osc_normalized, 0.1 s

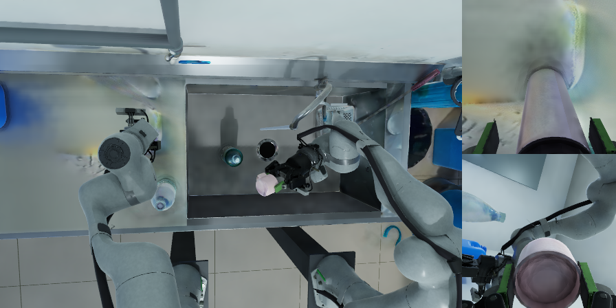R 410 21 551, -40 84 37, -29 -49 82, 61. L 538 439 462, 1 0 -100, 0 -100 0, 88. Camera 598 285 1506, -9 -14 -99, 0 -99 14

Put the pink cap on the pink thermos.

[-0.002, 0.042, 0.081, 0.061, 0.072, 0.009, 0.53, 0.001, -0.001, 0.129, 0.000, 0.000, 0.000, -1.00]
